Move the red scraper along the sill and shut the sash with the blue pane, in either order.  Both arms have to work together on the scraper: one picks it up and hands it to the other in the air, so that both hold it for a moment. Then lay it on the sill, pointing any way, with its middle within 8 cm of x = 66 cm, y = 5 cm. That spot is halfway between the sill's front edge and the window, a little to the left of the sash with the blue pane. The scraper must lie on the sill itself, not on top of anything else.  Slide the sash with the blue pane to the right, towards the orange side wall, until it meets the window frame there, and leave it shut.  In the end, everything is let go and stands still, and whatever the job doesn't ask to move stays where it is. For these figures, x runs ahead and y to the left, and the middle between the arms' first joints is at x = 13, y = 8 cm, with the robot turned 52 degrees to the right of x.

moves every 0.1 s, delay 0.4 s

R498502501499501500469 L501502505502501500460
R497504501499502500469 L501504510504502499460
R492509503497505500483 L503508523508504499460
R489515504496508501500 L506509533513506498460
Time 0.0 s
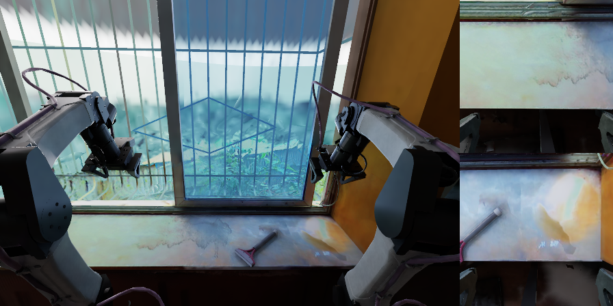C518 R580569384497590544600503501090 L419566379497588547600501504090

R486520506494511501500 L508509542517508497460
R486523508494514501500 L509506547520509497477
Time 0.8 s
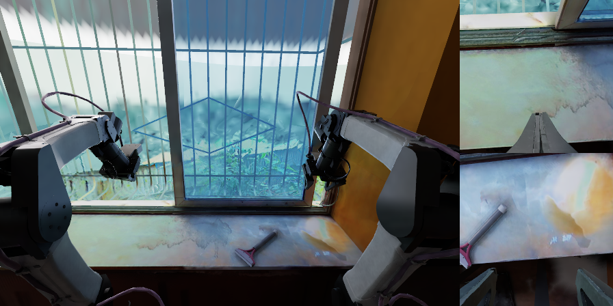C518 R572578386500594535599504489059 L421576395504579562600497496000

R487524507494518500500 L511499554524511498500
R486524506493518500500 L511498553524511498500
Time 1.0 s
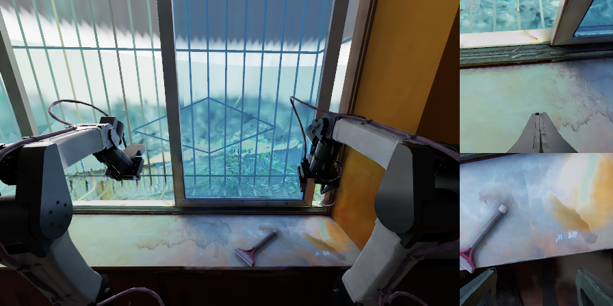C518 R570581387502595532599504484059 L422578400507575566600496494000

R486524506493518501500 L511498553525511498500
R485525506493518501500 L511498552525510498500
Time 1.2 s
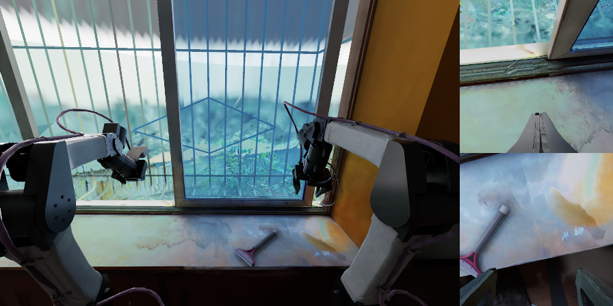C518 R566585389504596528597503474059 L423582409512567573599495488000

R485523507495517502500 L511498551525510497500
R484522507495517502500 L512496551525510497500
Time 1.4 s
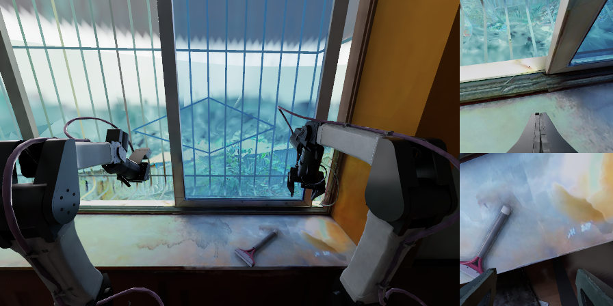C518 R564588390506597525595503469059 L423584414515562577599495485000

R484521507495517503500 L513494549524510497500
R483522506495516503500 L515493548523510497500
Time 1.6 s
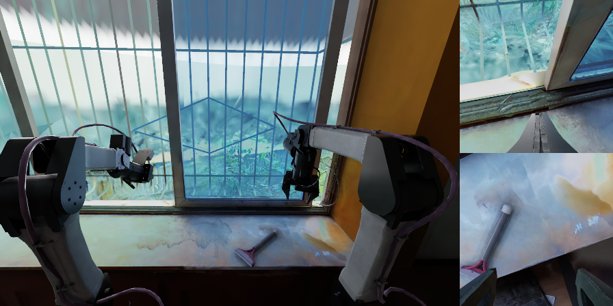C518 R562592391507598520592502462059 L424587422519555581598495481000

R481522507495516504500 L521489544519508498500
R479520507495516505500 L526483542517507498500
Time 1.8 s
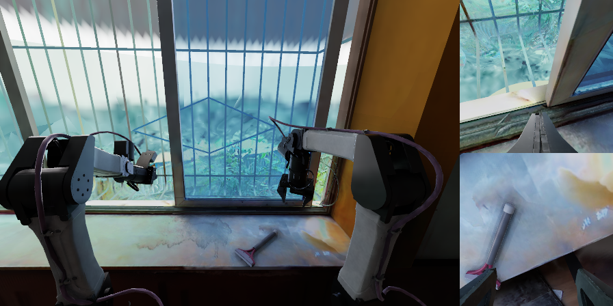C518 R558597392507598516589501454059 L425591431523546586597496476000

R479521507495516505500 L532475532514505499500
R478520508495516505500 L534474522512503499500
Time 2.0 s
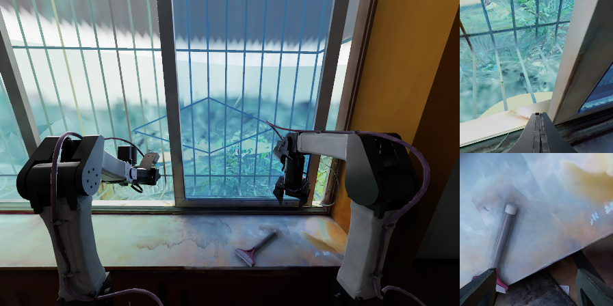C518 R557600393507599513586500449059 L426593436526541588596496473000

R478519508495516505500 L534480513508500499500
R478518508495516505500 L534485510506500499500
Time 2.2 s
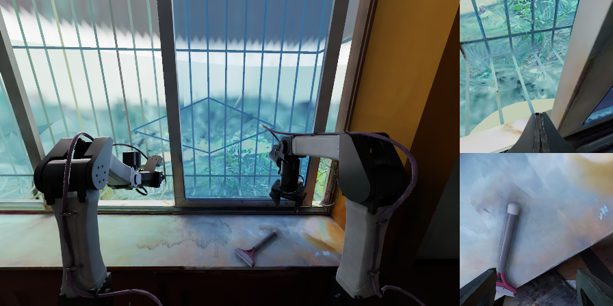C518 R554604394507599510582500443059 L429596442529536588595497470000

R481517506496514505500 L545487507505503499500
R483516505496512504500 L556487505505506498500
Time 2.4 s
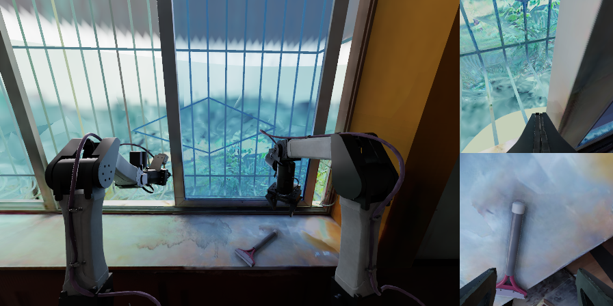C518 R551609395505600506576500435059 L436594446532530590594499466000

R488513503497509503500 L567487503505510498500
R491513502497506502500 L578487502505513497500
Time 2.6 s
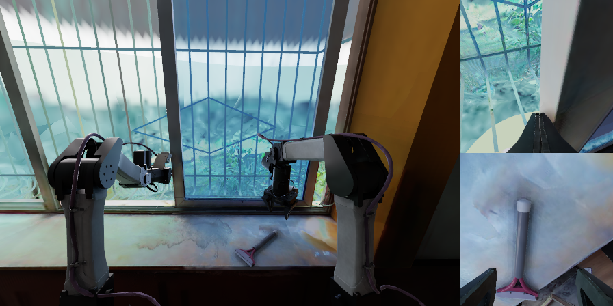C518 R548612397503600504572500430059 L436593448527530592596500472000

R495508500498504501500 L576487501505517497500
R497505499 L572487500505519497500
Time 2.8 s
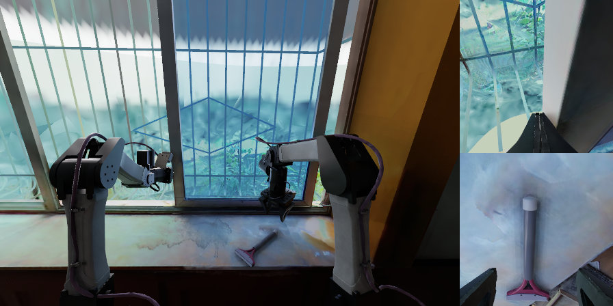C518 R546614397502600502568500427059 L436593449522530593597501477000

R498507497 L576486500505521497500
R498510496 L578487499505519497500
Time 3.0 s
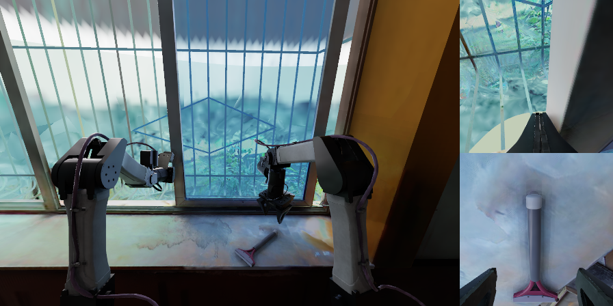C518 R544616398501600501565501424059 L436593449516531594598501483000

R499513495497500500500 L578487499505518496500
R499516493496500499500 L579487500505517496500
